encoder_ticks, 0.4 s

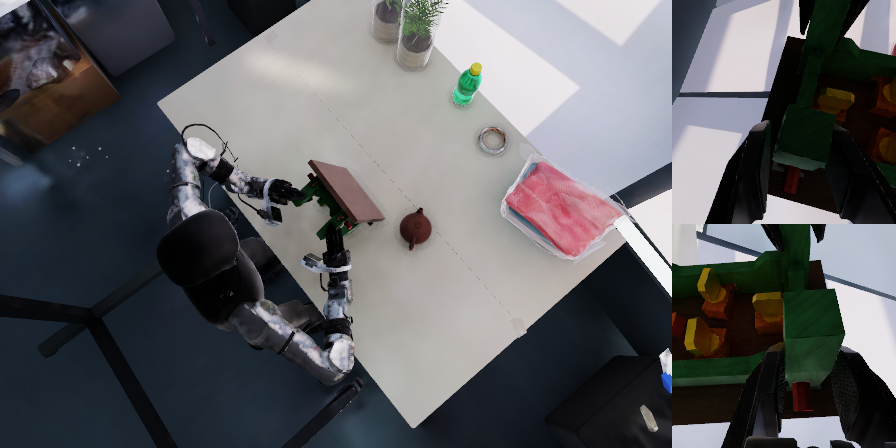R joints -39 -71 74 -21 -44 12 -50, 269 -53 188, 49 81 33, -45 -9 89, 27. L joints -50 68 -93 -17 35 16 66, 257 49 184, 46 -76 46, 43 -27 -86, 31. Camera 107 -282 1257, 15 21 -97, 79 -61 -1
1608,1235,2892,1814,1543,2185,1478,27,1474,2819,986,1850,2452,2231,2803,31

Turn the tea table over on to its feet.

1605,1239,2894,1826,1556,2162,1492,0,1485,2796,985,1884,2428,2203,2819,0
